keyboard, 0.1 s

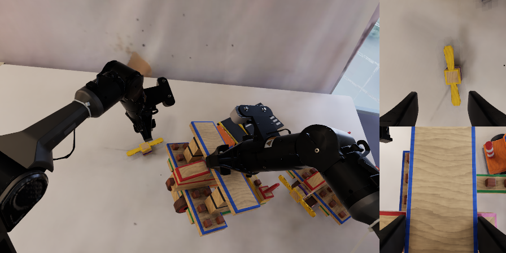R 72 467 270, -54 77 35, 84 43 34, 63. L -123 551 444, 4 95 30, 32 27 -91, 49. Camera 733, 0 79 61, 100 0 0

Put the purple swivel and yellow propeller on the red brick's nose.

R> x41 L> a4 f13 w4 k1 q2 j1
